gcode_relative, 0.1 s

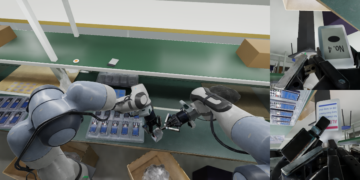R 388 -57 246, -54 67 -51, -79 -61 4, 0. L 365 -27 195, -40 -55 -73, 81 -58 0, 52. Camera 3 9 987, 63 21 -75, 33 -94 2

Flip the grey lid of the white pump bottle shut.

T1 G91 G1 X-0.9 Y1.2 Z2.2 A0.0 B-0.2 C0.1 S0.1
T2 G91 G1 X-0.2 Y-0.4 Z0.3 A0.0 B0.0 C0.0 S12.0
